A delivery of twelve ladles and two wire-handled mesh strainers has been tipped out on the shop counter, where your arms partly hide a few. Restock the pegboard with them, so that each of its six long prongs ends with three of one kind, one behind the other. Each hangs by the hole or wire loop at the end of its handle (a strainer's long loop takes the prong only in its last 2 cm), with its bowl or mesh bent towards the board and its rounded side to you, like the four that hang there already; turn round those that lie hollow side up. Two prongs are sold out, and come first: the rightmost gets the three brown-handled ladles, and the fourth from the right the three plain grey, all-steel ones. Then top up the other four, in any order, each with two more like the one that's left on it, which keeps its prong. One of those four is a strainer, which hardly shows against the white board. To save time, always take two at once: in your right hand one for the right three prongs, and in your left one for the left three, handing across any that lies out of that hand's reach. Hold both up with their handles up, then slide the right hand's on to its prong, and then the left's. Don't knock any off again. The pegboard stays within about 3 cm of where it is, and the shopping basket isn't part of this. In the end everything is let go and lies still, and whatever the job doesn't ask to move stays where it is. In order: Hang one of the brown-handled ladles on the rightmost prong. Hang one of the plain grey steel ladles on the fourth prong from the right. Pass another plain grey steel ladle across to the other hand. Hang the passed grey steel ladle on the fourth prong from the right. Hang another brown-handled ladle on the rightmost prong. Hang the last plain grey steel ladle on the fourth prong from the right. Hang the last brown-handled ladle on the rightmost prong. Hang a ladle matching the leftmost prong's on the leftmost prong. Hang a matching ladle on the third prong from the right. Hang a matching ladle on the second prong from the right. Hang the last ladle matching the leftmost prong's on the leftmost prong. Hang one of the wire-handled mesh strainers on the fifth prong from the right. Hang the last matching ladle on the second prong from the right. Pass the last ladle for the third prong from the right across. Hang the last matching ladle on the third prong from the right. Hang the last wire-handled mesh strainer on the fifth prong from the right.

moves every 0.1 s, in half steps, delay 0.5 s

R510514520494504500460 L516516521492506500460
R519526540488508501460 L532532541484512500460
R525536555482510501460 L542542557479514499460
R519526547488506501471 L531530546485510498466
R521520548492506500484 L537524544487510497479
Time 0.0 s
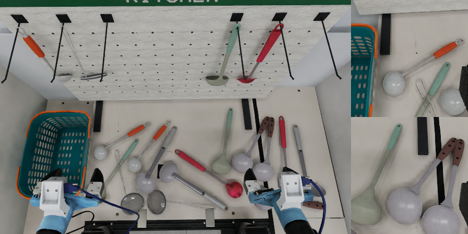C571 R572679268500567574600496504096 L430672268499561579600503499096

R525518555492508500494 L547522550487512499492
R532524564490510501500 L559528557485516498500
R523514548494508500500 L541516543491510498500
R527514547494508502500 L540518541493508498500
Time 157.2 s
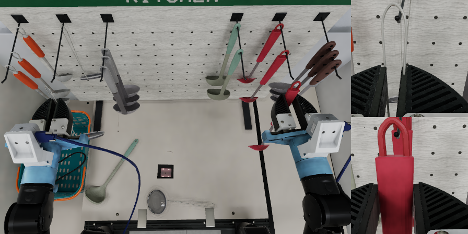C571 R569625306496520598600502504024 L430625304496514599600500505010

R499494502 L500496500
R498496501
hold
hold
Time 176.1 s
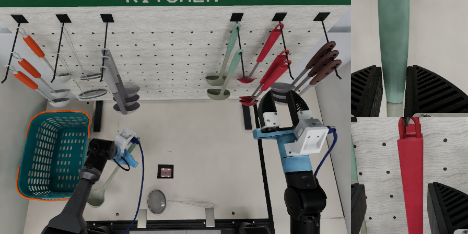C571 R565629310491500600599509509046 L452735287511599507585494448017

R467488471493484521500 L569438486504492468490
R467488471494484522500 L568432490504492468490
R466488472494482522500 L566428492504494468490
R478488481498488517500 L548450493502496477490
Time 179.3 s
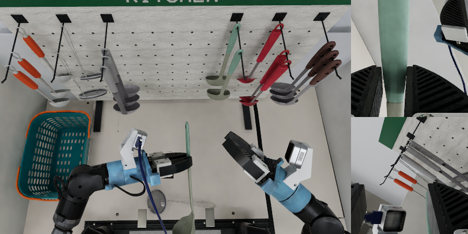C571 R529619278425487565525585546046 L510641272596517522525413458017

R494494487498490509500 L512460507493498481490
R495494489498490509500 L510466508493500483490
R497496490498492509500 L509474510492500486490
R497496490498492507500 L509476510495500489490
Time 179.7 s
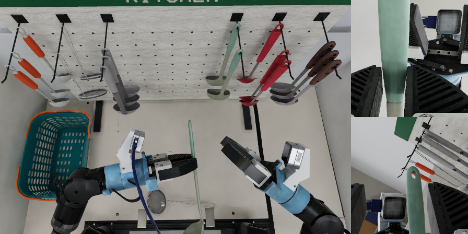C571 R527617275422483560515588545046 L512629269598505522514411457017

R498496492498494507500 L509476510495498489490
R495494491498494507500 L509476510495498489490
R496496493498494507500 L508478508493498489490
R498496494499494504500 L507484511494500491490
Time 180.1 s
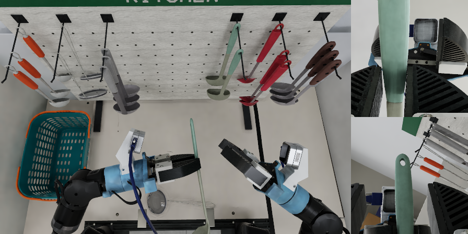C571 R526617274420480556509589544046 L513624268598498522507409458017

R498496494499496504500 L507490511494500491490
R497496495 L508496512494498493490
R499496498 L506498513495498495490
L506500513495498497490
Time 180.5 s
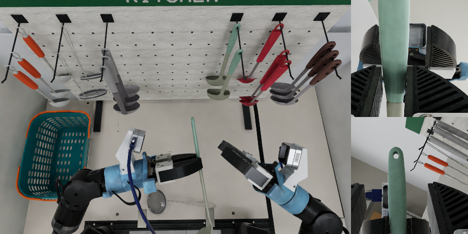C571 R526617273419479555507590543046 L514620268598494521504410458017

L506500513495498497490
L505500511
L504500507
hold
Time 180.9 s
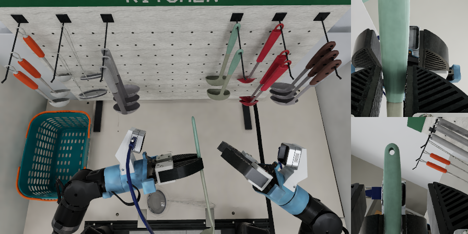C571 R526616273419479554505590543046 L514619268597492521502409458017

hold
hold
hold
hold
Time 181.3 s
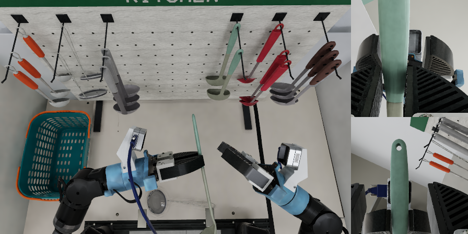C571 R526616272419478554504590543046 L515619269597492522502409459017

R484498509
R467492515502500501500
R459488524
R462484529506506498500
R477488529504508499500
R480488526504508499500
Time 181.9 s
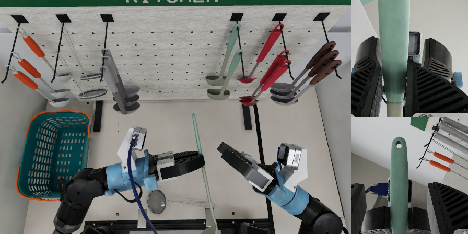C571 R525616272418478553503590543046 L515619269597491522501408460017

R482488526504506499500
R487488520504506499500
R490486515506506498500
R490486515506504498500
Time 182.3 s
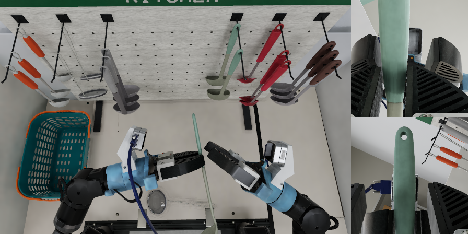C571 R518614273417476551501590544046 L515619269597491522501408460017

R488486516504504499500
R493490514504504499500
R495490512504506499500
R493488512504506499500
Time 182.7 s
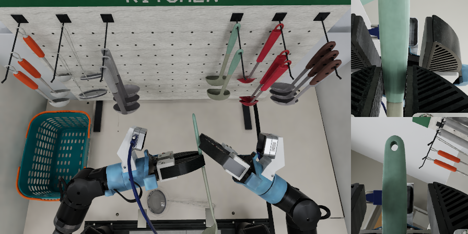C571 R514614277418477552501590543046 L515619269597491522501408460017

R493488512504504499500
R493488514
R497490511
R500490508
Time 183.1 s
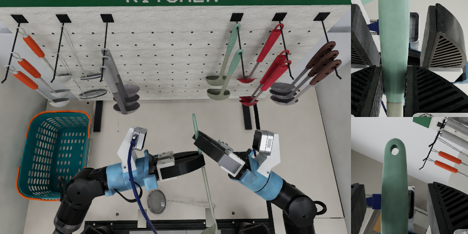C571 R512614278417477551501590543046 L515619269597491522501408460017

R502492506504504499500
R501492504504504499500
R503492503504504499460
R503492503504506499460
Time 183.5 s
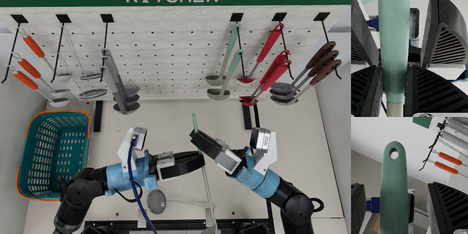C571 R510613280417477551502590543046 L515619269597491522501408460017

R503494503502504499468
R501496504502502499481
R501496502502502499481
R502496501502502499481
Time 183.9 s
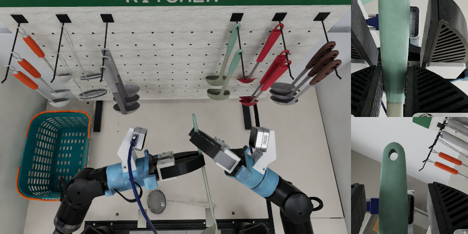C571 R510613280417477551502590543039 L515619269597491522501408460017

hold
hold
hold
hold
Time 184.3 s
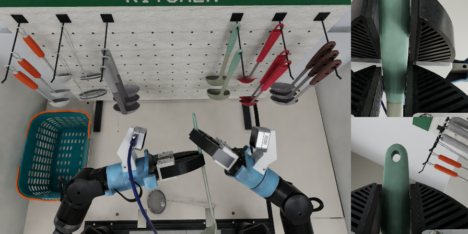C571 R510613280418477552503590544020 L515619270597491523501408460017

L499500498500502500524
L499500498500502500524
L499502498500500500519
hold
R498504499
R498504499
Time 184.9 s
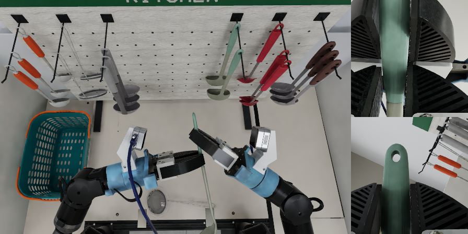C571 R510612280418477553503590544020 L515619270597491523501408460019

R498504499 L498496501
R498504499 L476500496
R498504499 L452502490
L435504482
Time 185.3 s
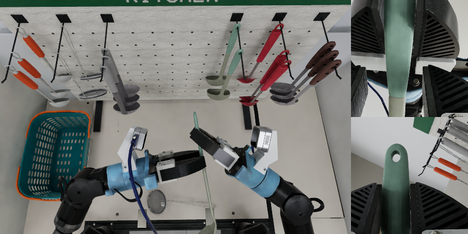C571 R511612280419476553504589545020 L515619269597491522501408461039

L431504475
L455522479512502513500
L479540485519500524500
R506508509507510494490 L494554491523498531500
R515514519514520490490 L495564497524496535500
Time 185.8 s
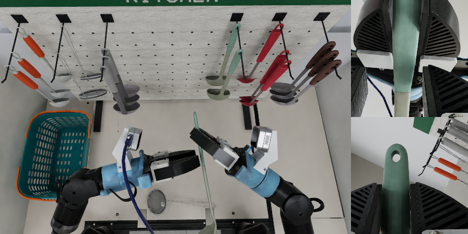C571 R511612280419476553504589545020 L510620269597491523501408462039

R524518527521530484490 L493568498524496537500
R531516529526534481490 L491570496525496539500
R534512526528536480490 L488570495525496539500
R534510526527536478490 L485572492523496539500
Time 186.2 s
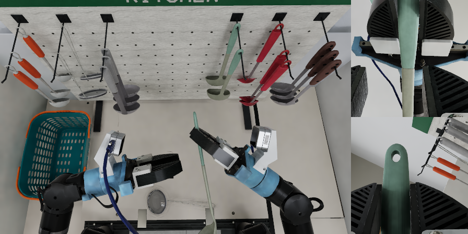C571 R510613281419477553504589545020 L503623267597496524507410457039

R534510526527536478490 L485572490523498539500
R536508526527536478490 L484574488521500540500
R538508525527536476490 L482576488521502540500
R538506525527536476490 L480578487519502540500
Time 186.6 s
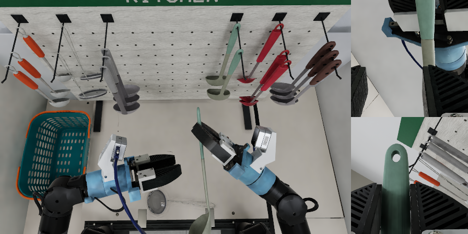C571 R513617285424478562517585550020 L502633268596512526525419446039

R539504521527536476490 L480578487519504540500
R539504521527536476490 L479578485519506540500
R538502519525536477490 L481580484517508539500
R540500518524536475490 L483580484517510539500
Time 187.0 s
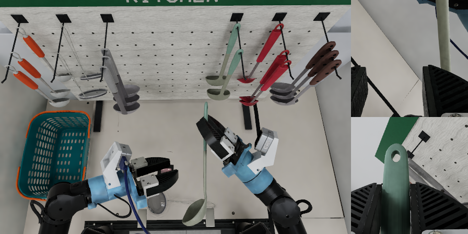C571 R517620290434478572536575555020 L499645266591528530541433438039

R541500514524536475490 L485580483515512540500
R540500512524536475490 L487578483515514540500
R540500510522536475490 L491576484514516538500
R542498509522538475490 L493576483514518536500
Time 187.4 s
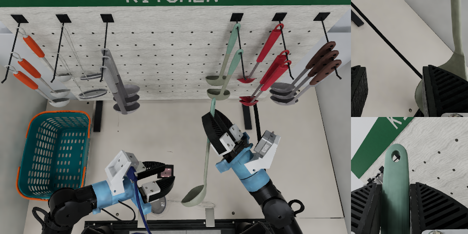C571 R521623295445477580554563555020 L497657264584544531552450431039

R541496507522538473490 L500572484513520534500
R541496507522538473490 L507570486511522534500
R539498508521536471490 L513568488511524532500
R537498507519536472490 L520570488511524532500
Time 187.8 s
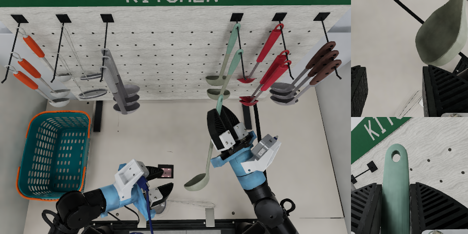C571 R526626299456475586571549550020 L495671261575559528555466424039

R533498508519536472490 L526570489508526531500
R531500506517538473490 L530566488508526531500
R529498507517538473490 L538564488510526528500
R529496507517538473490 L541564485510528528500
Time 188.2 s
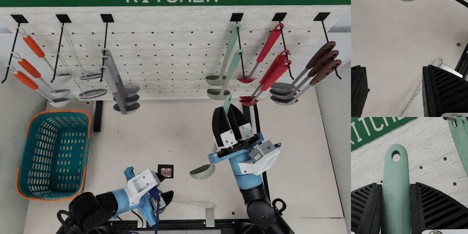C571 R531628300470472591585535539020 L495682257566571523549481415039

R527492507517538473490 L550562485509528527500
R524490506517538473490 L554560484509528527500
R517488502513526478490 L540536493509520516500
R511476501508516485490 L542532495508518512500
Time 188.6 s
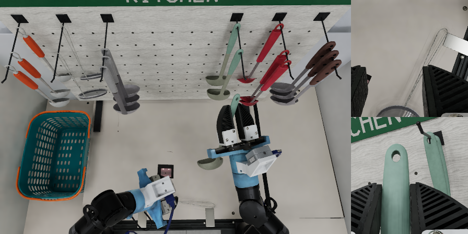C571 R536629302483467593595520525020 L500694253556581515537491408039

R505464505508510490490 L551536490508520514500
R503462505506508492490 L549532491508518512500
R502458508505504495490 L551538488508520512500
R503456510505502497490 L555542487508520512500
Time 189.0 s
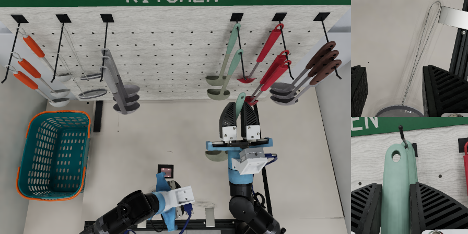C571 R540630304496462593600507507020 L507705249544590508522498402039

R501458510 L555538489508520512500
R498470507 L557542487508518512500
R497482503 L557542487508518512500
R498488501 L550542486507516511500
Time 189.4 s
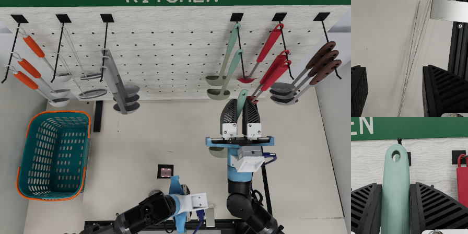C571 R541627305499460592600502502020 L514713246536593505511501401039

R498490499 L535526493506510507500
R498488499 L530520496505508505500
R498488499 L529516500507508502500
R499490498 L529518499507508502500
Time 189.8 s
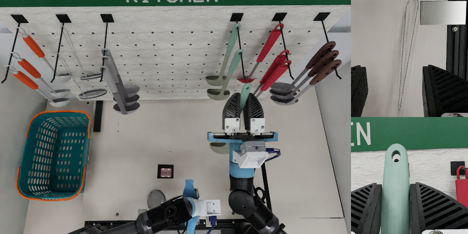C571 R541622307500459591600502502020 L522721242529596503500503400039

R499494498 L527516499505506503500
R499496498 L523512500505506503500
R499496498 L521508501504504501500
L517506502504504501500
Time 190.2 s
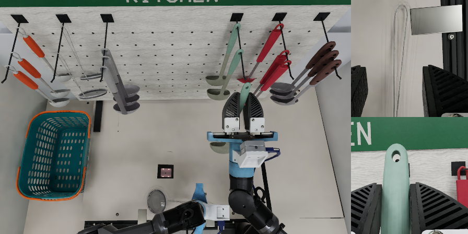C571 R541622307499459591600502502020 L527727240524597502493504400039

L517506502504504501500
L517506502504504501500
L515504502504504501500
L511500503
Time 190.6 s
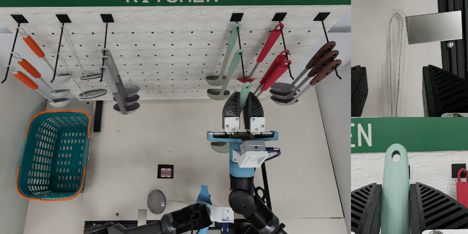C571 R541621307499459591600501502020 L531731238521598502490504401039

L507498504
L505494505
L503494505
L503494505
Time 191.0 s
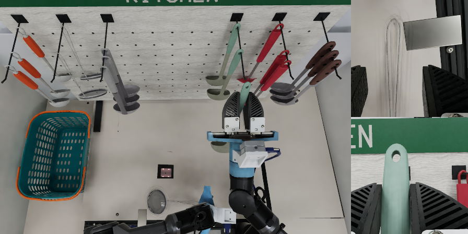C571 R541621307499459591600501502020 L532733238520598502488504401039

L503494505
L503496503
hold
hold
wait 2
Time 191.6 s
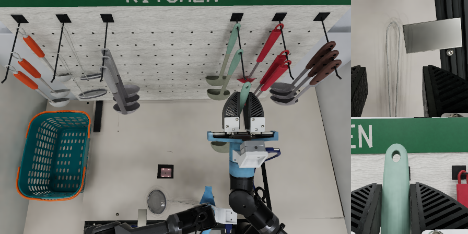C571 R541621307499459591600501501020 L533733238520598502488505401039

L493528506498498509500
L489556511496498516500
L483576515496496522500
L480582520494494524500
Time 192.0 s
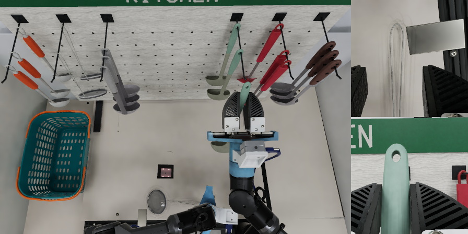C571 R541621307499459591600501501020 L534732238520598503487506401039

L484568517495494520500
L491554513497496513500
L496540509498496507500
L500534508499498504500
L504530507
